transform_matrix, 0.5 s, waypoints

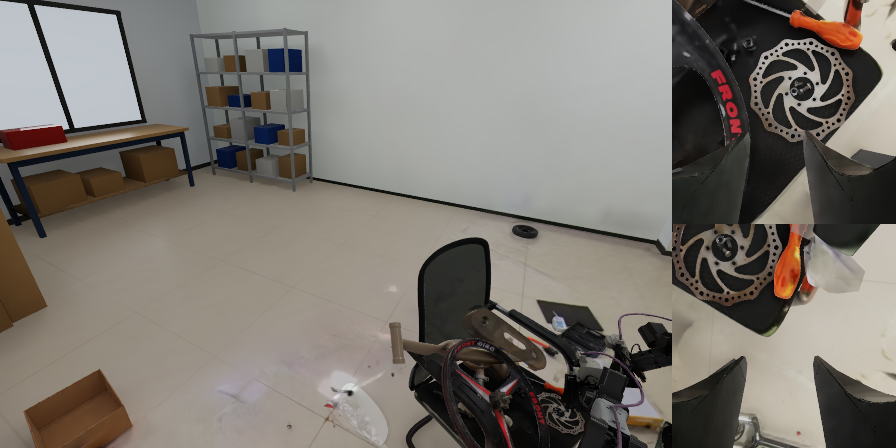R 225 -359 155, 54 46 -71, 64 -77 -1, 50. L 240 -141 162, 64 -50 -58, -62 -79 0, 40. Camera -65 853 1127, 81 -40 -43, -44 -90 0
right matrix: 0.547 0.642 0.537 0.225 0.452 -0.767 0.456 -0.359 0.705 -0.007 -0.710 0.155; gripper: 0.050
left matrix: 0.457 -0.615 0.642 0.240 -0.359 -0.788 -0.499 -0.141 0.813 -0.002 -0.582 0.162; gripper: 0.040

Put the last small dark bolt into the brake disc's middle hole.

done
